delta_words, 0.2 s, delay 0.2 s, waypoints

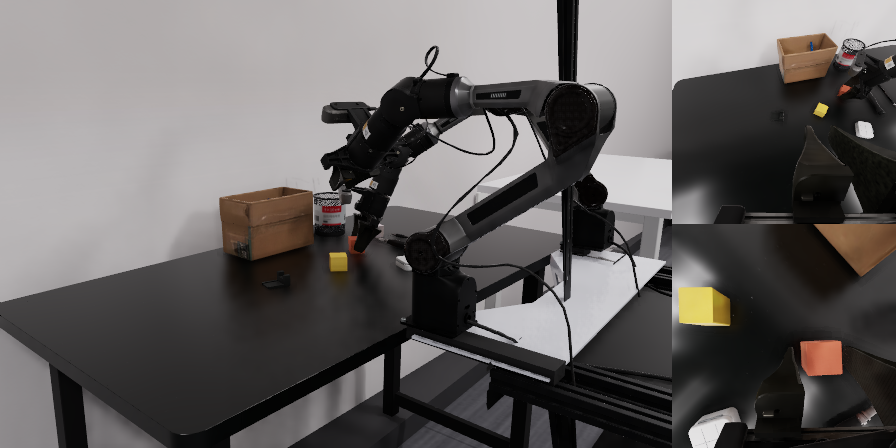R 53 372 1348, -37 93 -4, -10 0 99, 61. L 12 175 1046, -42 66 62, 83 0 56, 24. Camera 392, 0 24 97, 100 -1 0

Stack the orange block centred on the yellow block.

R left 1 near 2 ccw 1 close 7 L right 0 tipaway 0 open 1
